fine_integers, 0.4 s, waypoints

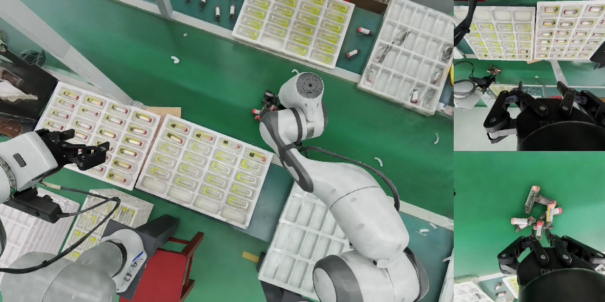R 726 12 52, 17 12 -98, 10 99 14, 32. L 350 417 398, 48 -1 -88, -1 100 -2, 88. Camera 367 76 930, 13 6 -99, 36 -93 -1
72607,1186,5232,1676,29661,1906,3161,35025,41659,39821,-232,26429,-155,8760

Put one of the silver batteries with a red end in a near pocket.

73326,1666,2879,1649,29626,1960,3188,35025,41658,39821,-232,26429,-155,8760
